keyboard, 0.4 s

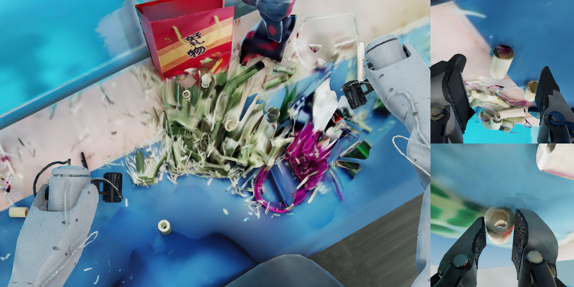R 462 1230 562, 34 91 25, -38 -11 92, 23. L -352 1185 243, -30 93 21, -1 21 -98, 55. Camera 1246, 0 96 30, 100 0 0

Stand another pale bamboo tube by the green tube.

R> d1 r1 w1 x23 L> a7 r3 k5 e9 j4 z4
